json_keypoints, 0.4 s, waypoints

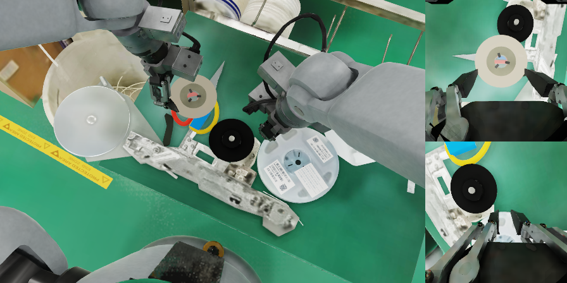R 411 -31 34, 7 14 -99, 89 -46 0, 26. L 415 165 77, 0 -33 -94, -100 0 0, 93. Camera 125 -8 780, 28 11 -95, 35 -94 0
{"right": {"points": [402.5, -48.4, 152.8, 390.6, -20.5, 34.4, 431.7, -41.5, 34.3]}, "left": {"points": [415.2, 204.3, 190.7, 358.9, 164.6, 77.4, 471.8, 165.0, 77.4]}}

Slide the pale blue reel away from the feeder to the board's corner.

{"right": {"points": [404.7, -56.8, 131.2, 391.3, -31.1, 12.3, 433.4, -53.7, 12.3]}, "left": {"points": [419.8, 265.0, 185.5, 385.3, 214.0, 73.0, 473.7, 230.6, 74.4]}}
